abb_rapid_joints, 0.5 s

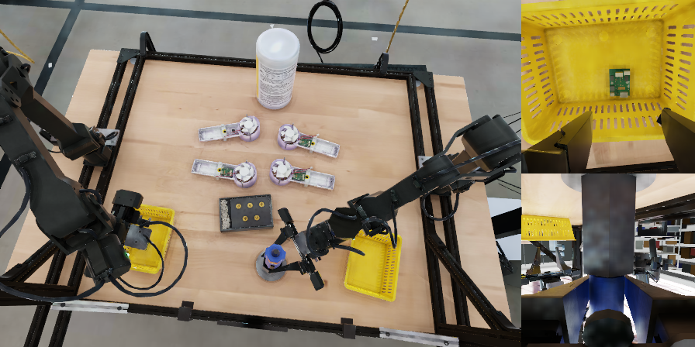R joints 30 114 43 57 1 1, -248 -29 100, -47 85 -25, -87 -49 0, 33. L joints -52 94 66 -62 0 -45, -226 294 91, 1 1 -100, -99 12 -1, 45. Camera -317 -8 790, 37 2 -93, 9 -100 1
T_ROB_R: MoveAbsJ [30.1,114.2,43.2,56.9,1.0,1.5], vmax, fine, tool0;
T_ROB_R: g_MoveTo 32.6;
T_ROB_L: MoveAbsJ [-52.1,94.0,65.5,-61.6,-0.2,-45.2], vmax, fine, tool0;
T_ROB_L: g_MoveTo 45.3;

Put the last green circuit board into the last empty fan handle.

T_ROB_R: MoveAbsJ [30.0,97.2,50.5,32.5,0.9,1.4], vmax, fine, tool0;
T_ROB_R: g_MoveTo 0.0;
T_ROB_L: MoveAbsJ [-52.4,97.7,56.2,-48.1,-0.1,-45.6], vmax, fine, tool0;
T_ROB_L: g_MoveTo 44.5;
